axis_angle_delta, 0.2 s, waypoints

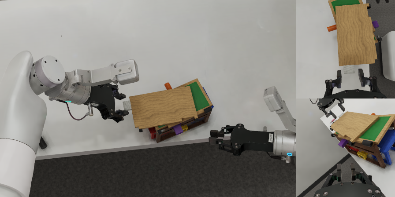R 475 -109 92, 27 93 -26, 79 -37 -48, 19. L 575 111 126, 5 -57 -82, -100 -7 -1, 37. Camera 193 89 1060, 38 -5 -92, -12 -99 0

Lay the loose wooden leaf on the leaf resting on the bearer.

right position: 0.1 0.0 0.0; rotation: 0.45 0.67 -0.59 0.1; gripper: 1.9
left position: 0.2 -0.4 -0.6; rotation: 0.19 -0.79 0.58 0.2; gripper: 3.7
